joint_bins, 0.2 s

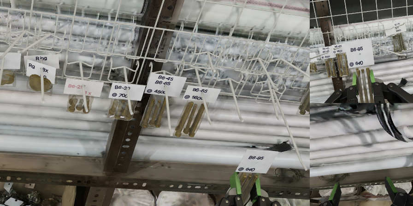R joints -6 -70 -43 -172 -13 157 -32, 352 -542 679, 82 2 -57, 1 -100 -2, 88. L joints 1 -66 -75 -129 47 132 -105, 192 -172 830, 98 -4 20, -4 -100 0, 26. Camera -273 186 1454, 68 -26 -69, -12 -96 25

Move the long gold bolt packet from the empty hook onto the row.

128 128 128 128 128 128 128 255 138 124 130 125 129 140 127 0
